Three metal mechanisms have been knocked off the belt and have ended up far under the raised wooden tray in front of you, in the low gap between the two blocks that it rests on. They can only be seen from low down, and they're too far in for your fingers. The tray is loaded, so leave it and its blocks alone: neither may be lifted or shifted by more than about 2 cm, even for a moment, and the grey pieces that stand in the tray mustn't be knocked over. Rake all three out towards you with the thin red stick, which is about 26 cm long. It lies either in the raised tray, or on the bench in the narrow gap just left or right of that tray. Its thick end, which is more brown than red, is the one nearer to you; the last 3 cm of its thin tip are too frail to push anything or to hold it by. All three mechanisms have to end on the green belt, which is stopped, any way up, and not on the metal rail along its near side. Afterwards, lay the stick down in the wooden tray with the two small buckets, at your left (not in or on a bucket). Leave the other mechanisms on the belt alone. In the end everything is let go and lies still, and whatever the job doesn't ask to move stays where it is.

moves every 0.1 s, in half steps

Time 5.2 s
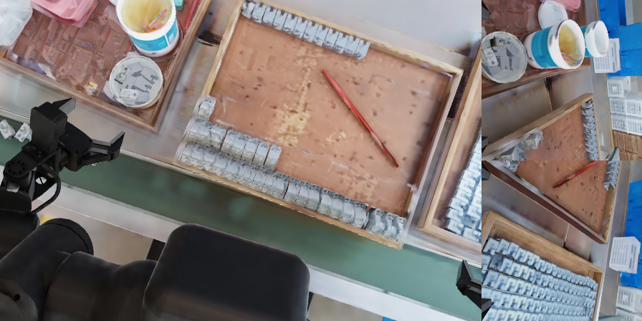C581 R613729243499560580600501500107e546709153 L436725310547556568582500443107e401698190

R482508525500490500489
R463514551497480499489
R439522581497468499474
R426526600497462499480e575492506
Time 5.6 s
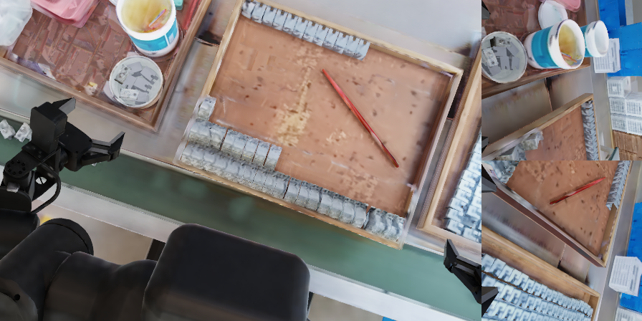C581 R605732255487561578599501516087e552709154 L436725310547556568582500443107e401698190

R417530609497458499469e589494519
R416532607496456497478
R419530605496458497470
R423526603496460497480
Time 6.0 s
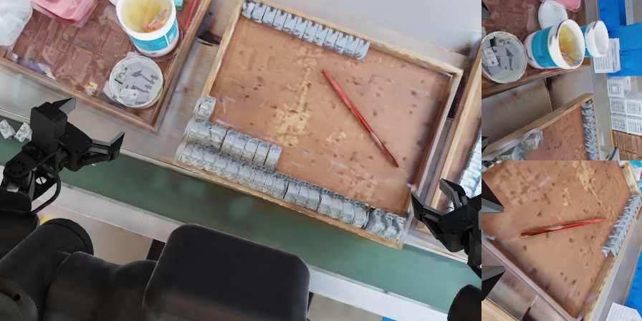C581 R588738276466564569590500544051e569709162 L436725310547556568582500443107e401698190

R440520581497470499480
R458514558499478498489
R479508529499490498494
R492502511
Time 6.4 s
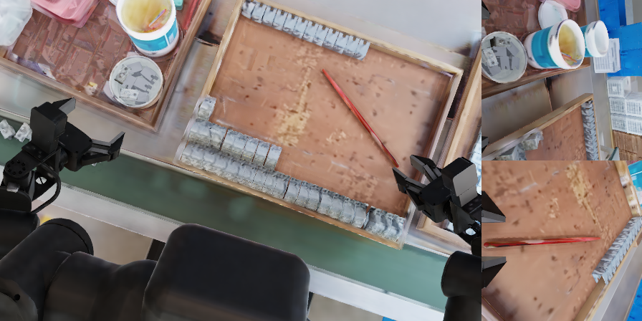C581 R581741285458565563583500556037e577710171 L436725310547556568582500443107e401698190

hold
hold
hold
R496514509
R490528519
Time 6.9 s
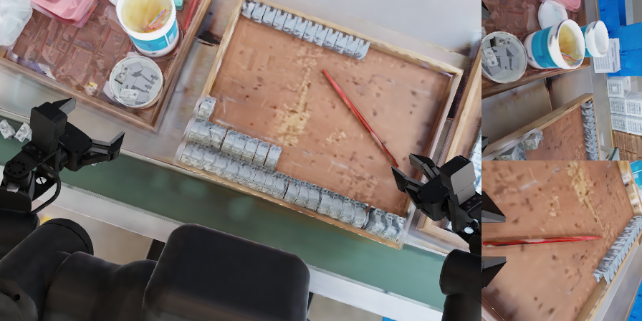C581 R581743287458565563583499555036e577711172 L436725310547556568582500443107e401698190

R483536524501498502494
R482538525501498502494
R484534522501500502493
R485530519
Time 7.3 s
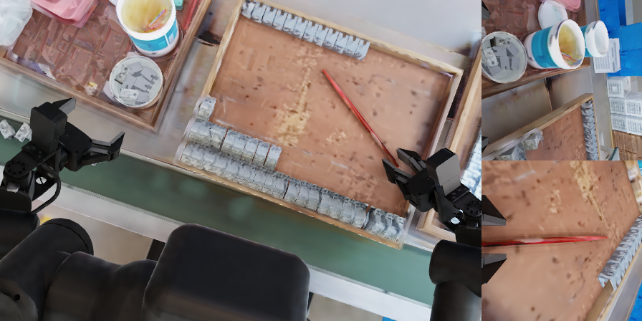C581 R578750291458565564583500556029e576713175 L436725310547556568582500443107e401698190

R492518511500500500470
R496506505500500500471
R498500501500500500483
R498500501498500501494
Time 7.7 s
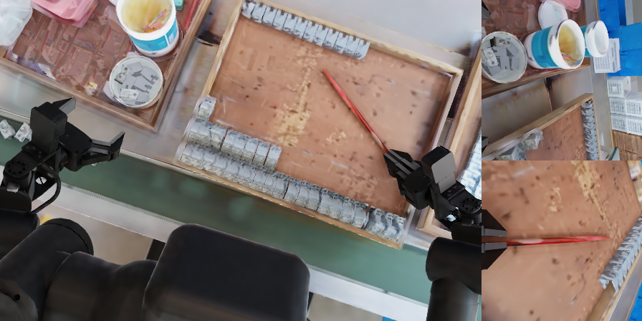C581 R577751292458565564583499556007e575713176 L436725310547556568582500443107e401698190

R498502501498500501494
R497502499500500500494
hold
hold
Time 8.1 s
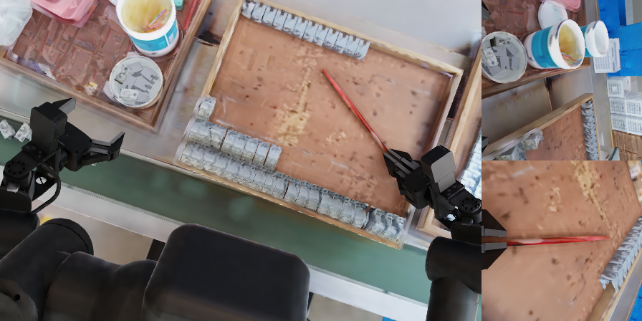C581 R577751292458565564583499556007e575713176 L436725310547556568582500443107e401698190

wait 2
R500470500502498504494 L514510484501514497493
R498438501505496504494 L527520466503526492493
R488410486509490504494 L538538447502538490484e449432484
R472400467509484504494 L544544437501546488487e435432500
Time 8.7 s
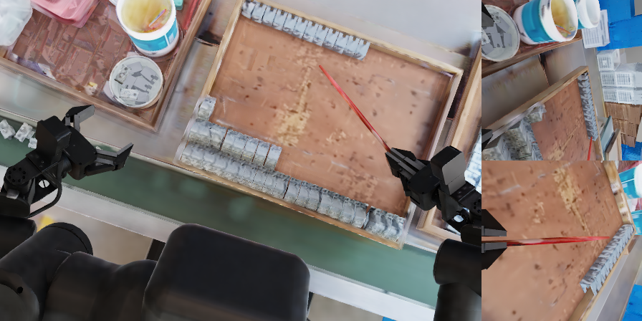C581 R574739290452561563580501560007e576712174 L443728303565549558567499426094e395690188

R448442430506476503494 L545552427498550488481
R428482405505468502494 L545550431501548488487
R420506389501468502494 L546546433501548488482e460494536
R420506389501468502494 L549544434502548487487e462506544
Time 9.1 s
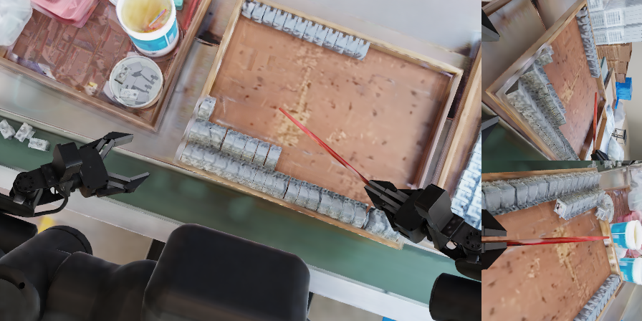C581 R560734271438558553565500576007e572706160 L453737289585542531537495407073e387687193

R417506388501468502494 L548544432502548487481
R418506389502468504494 L550542436502548486487
R418526398499468503494 L549540438502550487482
R420550406498468501494 L549540438504550487488
